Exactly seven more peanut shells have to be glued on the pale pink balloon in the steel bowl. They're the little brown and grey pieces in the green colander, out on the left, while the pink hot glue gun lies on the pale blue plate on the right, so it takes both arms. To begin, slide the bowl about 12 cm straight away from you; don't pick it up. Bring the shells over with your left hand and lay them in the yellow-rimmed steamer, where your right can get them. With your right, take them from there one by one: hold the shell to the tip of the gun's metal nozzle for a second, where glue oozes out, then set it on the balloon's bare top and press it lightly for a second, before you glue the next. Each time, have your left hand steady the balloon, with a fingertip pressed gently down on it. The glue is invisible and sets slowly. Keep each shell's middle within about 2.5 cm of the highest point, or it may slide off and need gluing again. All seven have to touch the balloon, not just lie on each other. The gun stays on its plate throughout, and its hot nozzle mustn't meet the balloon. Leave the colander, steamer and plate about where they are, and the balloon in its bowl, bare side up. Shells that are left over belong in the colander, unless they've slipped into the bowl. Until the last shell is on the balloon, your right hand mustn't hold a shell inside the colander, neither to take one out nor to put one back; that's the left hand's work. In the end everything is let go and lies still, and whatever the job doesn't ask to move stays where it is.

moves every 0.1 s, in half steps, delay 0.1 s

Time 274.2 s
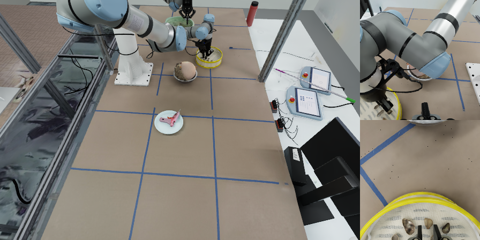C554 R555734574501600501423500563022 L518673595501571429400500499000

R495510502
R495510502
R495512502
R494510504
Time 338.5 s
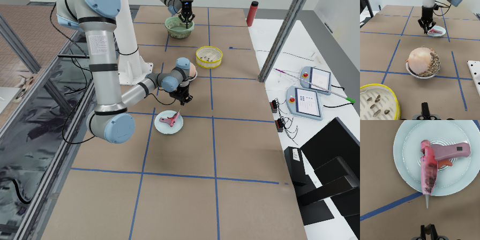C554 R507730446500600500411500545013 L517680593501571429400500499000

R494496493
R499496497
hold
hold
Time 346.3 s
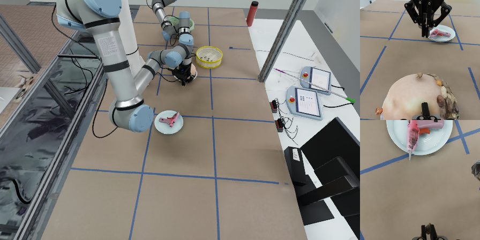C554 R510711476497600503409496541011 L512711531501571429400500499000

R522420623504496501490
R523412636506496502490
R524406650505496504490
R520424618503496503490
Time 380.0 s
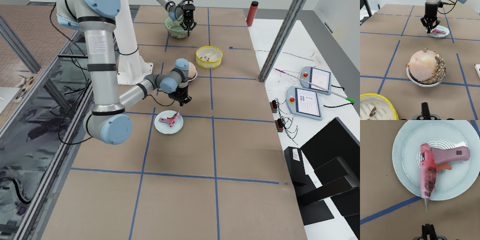C554 R506730445500600501411500545010 L520689575501571429400500499000

L474578291
L453582263
L448566292
L456548342
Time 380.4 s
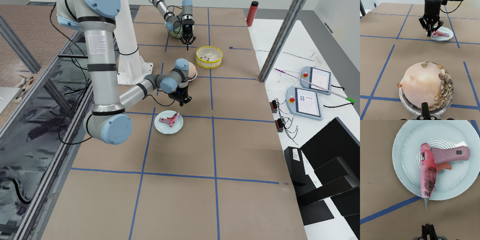C554 R506730445500600501411500545010 L517700547501571429400500499000

L468530397
L480516442
L490510472
L496504488
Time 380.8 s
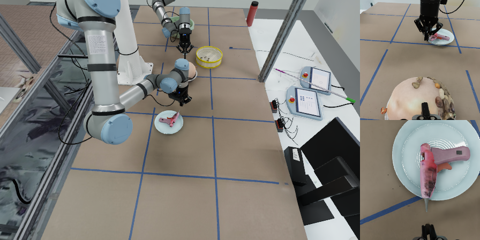C554 R506730445500600500411500545010 L512705531501571429400500499000

hold
L503500508
L504498510
L504498512
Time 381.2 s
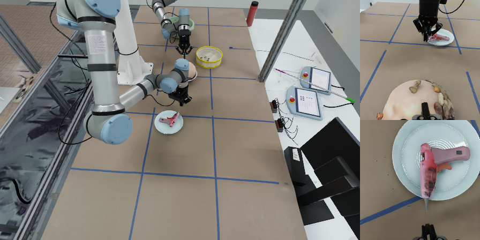C554 R506730445500600500411500545010 L512705530501571429400500499000

L504498510
L505496509
L503496503
hold
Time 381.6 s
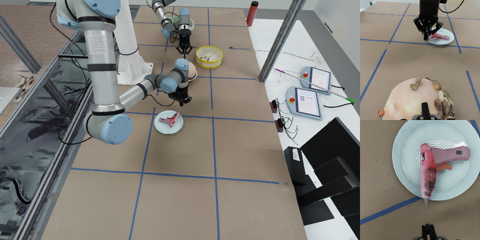C554 R506730445500600500411500545010 L512705531501571430400500499000

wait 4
R497504497 L499504497
R496508494 L499508497
R495510491 L498512499
R494514489 L498516499
R494512489 L498514499
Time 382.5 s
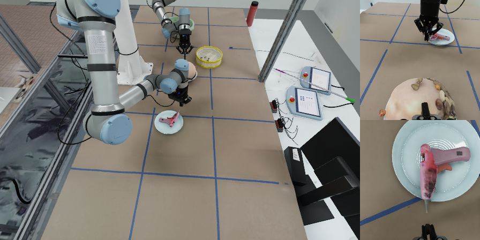C554 R506731444500600501411500545010 L513705531501571429400500499000

R494512489 L498514499
R495512491 L498512499
R495512491 L498512499
R495512491 L498512499
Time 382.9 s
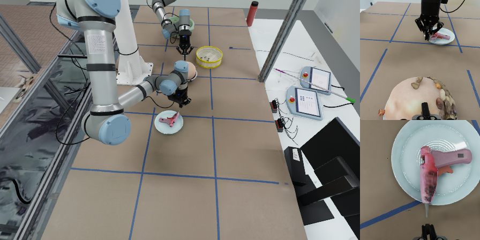C554 R505732443500600501411500545010 L513706531501571429400500499000

R496512494 L497512501
R496510494 L497510501
R496510494 L497510501
R496508494 L497508501
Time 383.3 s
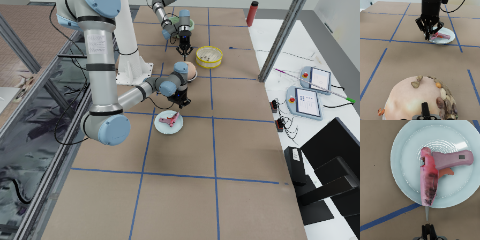C554 R505733442500600501411500545010 L513707531501571429400500499000

R498508495 L497510501
R497508497 L498510499
R497510497 L498512499
R499510497 L498512499
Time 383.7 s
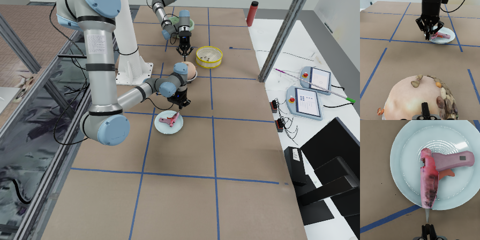C554 R505734441500600501411500545010 L513708531501571429400500499000

R498508499 L498510499
R498508499 L498510499
R498508499 L497510501
R498508499 L497510501
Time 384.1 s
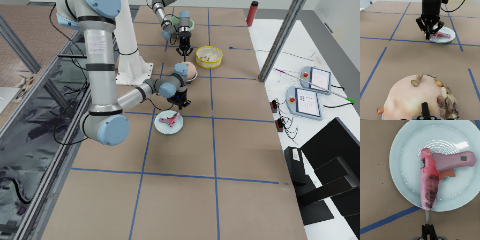C554 R505735441500600501411500545010 L513709531501571429400500499000

R498510499 L497510501
R500508500 L497510501
R500506500 L497508501
R500504500 L497506501
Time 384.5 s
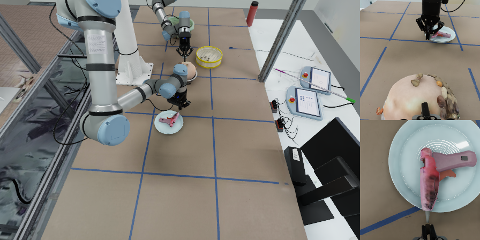C554 R505736441500600501411500545010 L513710531501571429400500499000

L497506501
L498506499
L498504499
hold
hold
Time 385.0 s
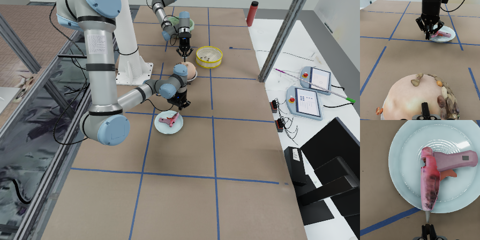C554 R504736441500600500411500545010 L512711531501571429400500499000

hold
hold
hold
hold
hold
hold
hold
R500502500
R500504500
R500504500
R500504500
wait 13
R500478517500492500490
R501454535501484498490
R503432572501468498490
R506416604501456496490
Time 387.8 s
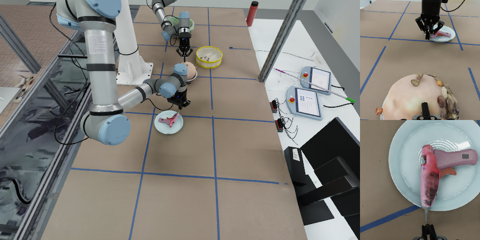C554 R505734444500600501409500541010 L512710531501571429400500499000

R507408628502446494490
R507404643502440494490
R508402652503438493490
R507400656503436493490
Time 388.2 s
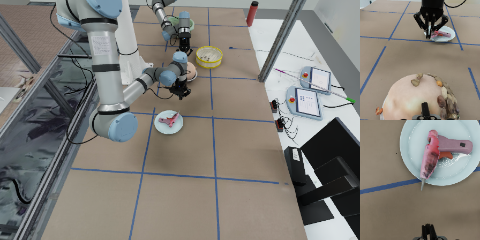C554 R505724457502600501403501523010 L512710531501571429400500499000

R506424619502450494490
R506424621502450494490
R505422623502448494490
R507414634502444494490
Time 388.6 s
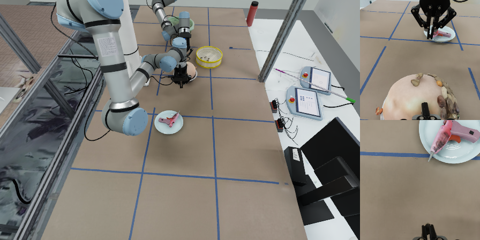C554 R506714473504600503400504500010 L512710531501571429400500499000

R507408645502440494490
R508404652503436493490
R507400656503436493490
R504424620502450494490
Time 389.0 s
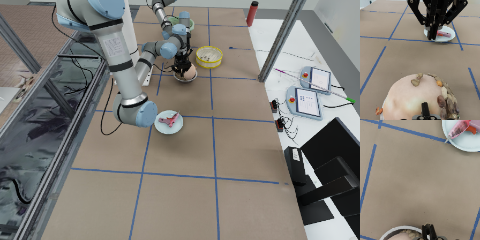C554 R508702492505600506404507473010 L512710531501571429400500499000

R504424620502450494490
R505424623502450494490
R506418631502446494490
R507412639502442494490
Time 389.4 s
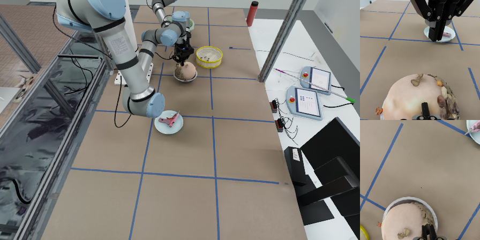C554 R508693507506599508412509453010 L512710531501571429400500499000

R506432608501454496490
R504452575501468498490
R503474542501482498490
R500488522500492500490
